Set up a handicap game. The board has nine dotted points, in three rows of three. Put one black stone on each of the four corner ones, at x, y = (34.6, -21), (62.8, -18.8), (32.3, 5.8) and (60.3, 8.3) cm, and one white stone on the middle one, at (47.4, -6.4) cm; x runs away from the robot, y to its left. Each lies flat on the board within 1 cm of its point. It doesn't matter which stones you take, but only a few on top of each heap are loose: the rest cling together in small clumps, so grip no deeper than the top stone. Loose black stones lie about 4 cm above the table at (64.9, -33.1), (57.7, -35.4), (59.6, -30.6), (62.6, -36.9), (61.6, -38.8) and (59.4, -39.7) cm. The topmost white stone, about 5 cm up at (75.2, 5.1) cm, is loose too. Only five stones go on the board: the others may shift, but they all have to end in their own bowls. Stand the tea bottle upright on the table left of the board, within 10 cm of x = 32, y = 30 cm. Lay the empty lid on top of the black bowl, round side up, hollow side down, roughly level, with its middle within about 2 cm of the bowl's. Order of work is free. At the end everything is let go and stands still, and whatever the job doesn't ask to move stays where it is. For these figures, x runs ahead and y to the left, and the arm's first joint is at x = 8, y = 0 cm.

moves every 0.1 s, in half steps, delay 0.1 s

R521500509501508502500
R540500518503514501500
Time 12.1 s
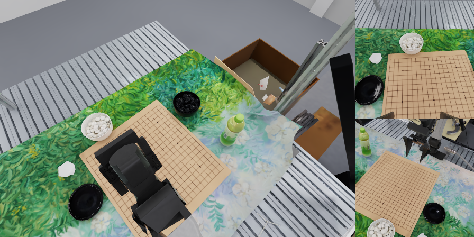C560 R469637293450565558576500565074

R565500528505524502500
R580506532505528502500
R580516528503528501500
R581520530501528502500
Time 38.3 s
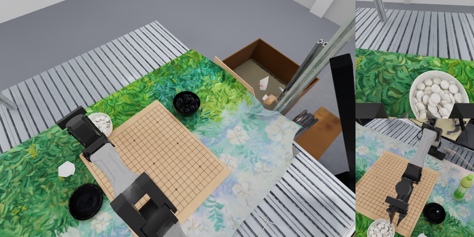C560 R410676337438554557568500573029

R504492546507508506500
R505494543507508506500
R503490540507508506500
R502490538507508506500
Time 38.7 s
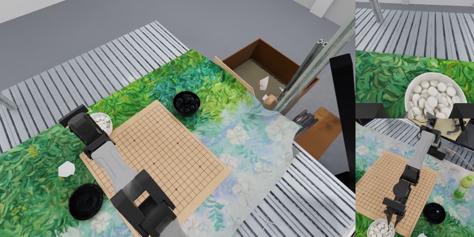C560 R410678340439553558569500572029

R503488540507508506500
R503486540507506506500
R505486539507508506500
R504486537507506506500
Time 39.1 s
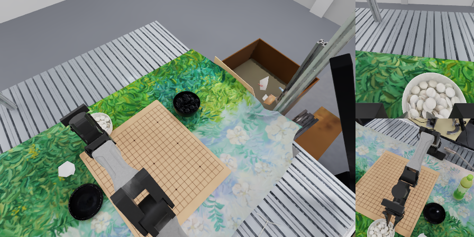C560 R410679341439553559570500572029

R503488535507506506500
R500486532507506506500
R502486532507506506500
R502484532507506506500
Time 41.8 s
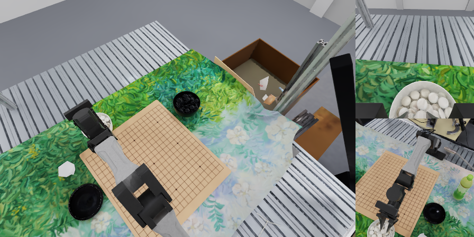C560 R409681349440550563572500569029

R506510509
R505508507499500498500
R505506507
R504506505
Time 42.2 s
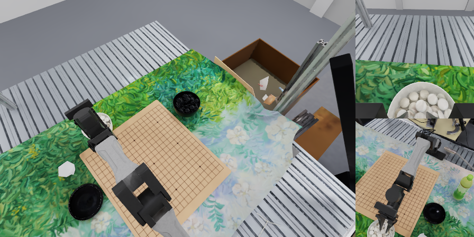C560 R409681350440550563573500569029

R506506504
R505506502
R507506501
R507506501
R507506501
R507506501
R504506500
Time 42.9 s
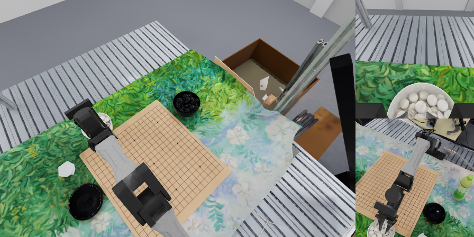C560 R409681350440549563573500569029

R504506498
R501506497
R501504497
hold
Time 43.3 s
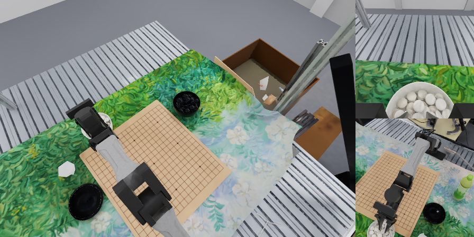C560 R410682351441550563573500568029

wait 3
R499502498
R499506498
R499508498
R499512498
R499516498499500498500
R499518498
R499518498
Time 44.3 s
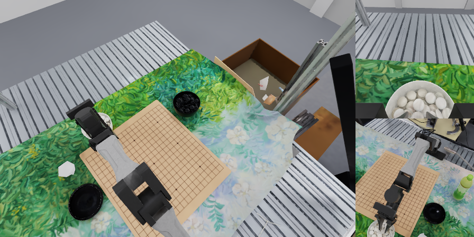C560 R410683350441551563573500568029

R499512498
R499508498500500500500
R499508498
R499508498
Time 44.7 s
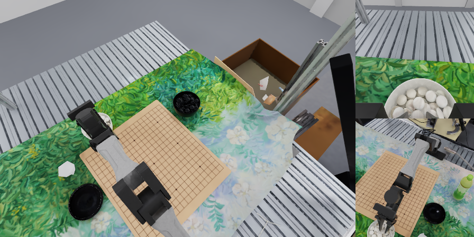C560 R410685350441552562573500568029

R499508498
R499508498
R499510498
R499508498
R499508498
R499506498
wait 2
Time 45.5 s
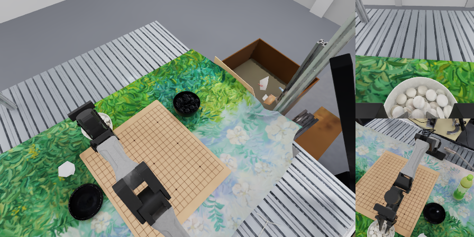C560 R410686350442552562573500568029

hold
hold
hold
hold
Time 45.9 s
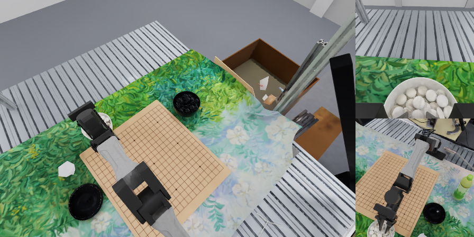C560 R410686350441551563573500568029

R500502500497500499488
R500502500497500499488
hold
hold
hold
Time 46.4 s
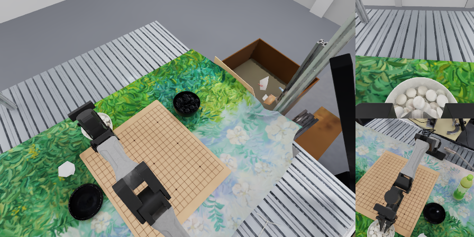C560 R410686350441551563573500568018

hold
hold
hold
hold
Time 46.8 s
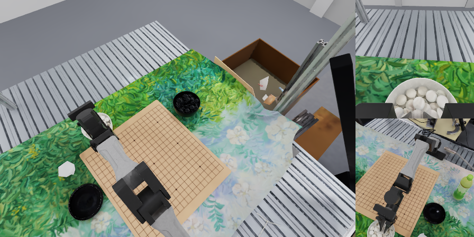C560 R410686350441552562573500568018

hold
R502490499501500502495
R502482499503500501495
R500454500507500506495
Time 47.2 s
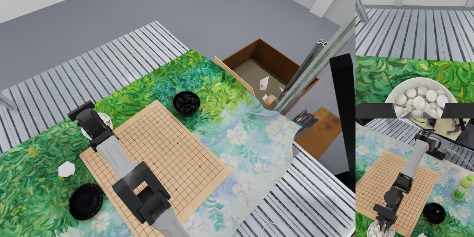C560 R410686350442552562573500568018

R498426501510500509509
R501388502514500514500
R503350501519500516500
R501354502519500516500
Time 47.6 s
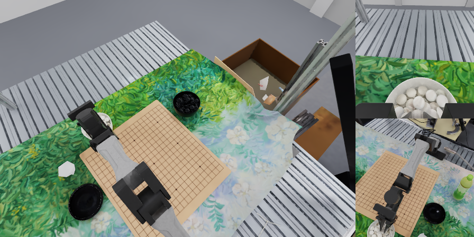C560 R410684350442552562573500568018

R527350491520502518500
R554364478517506515500
R576390469511508511500
R581396476513508512500
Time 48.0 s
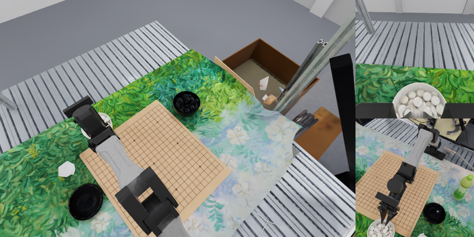C560 R415671346440548564573500568018

R571402484516508513500
R570420480513508512500
R569434474513508512500
R561444475513508510500
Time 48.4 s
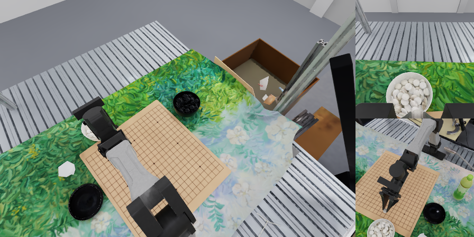C560 R427665341443549566576500565018

R563456474513510510500
R562460477513510512500
R564466476513510512500
R566468477513512512500
